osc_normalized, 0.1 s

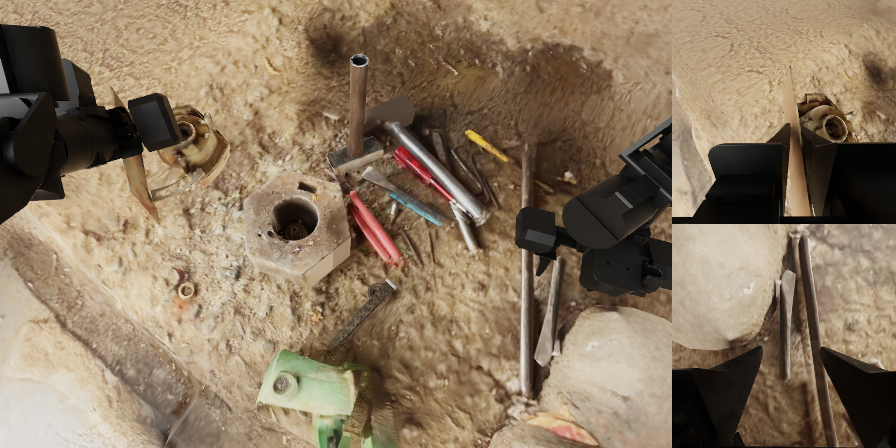R -13 -248 66, -21 22 -95, 84 54 -6, 65. L 502 137 164, 59 -30 -75, -37 -92 8, 4. Camera 63 101 592, 33 -24 -91, -61 -79 -1

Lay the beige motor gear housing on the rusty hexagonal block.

[0.000, 0.000, 0.000, 0.000, 0.000, 0.000, -0.52, -0.203, -0.105, 0.114, -0.017, 0.017, -0.149, 1.00]
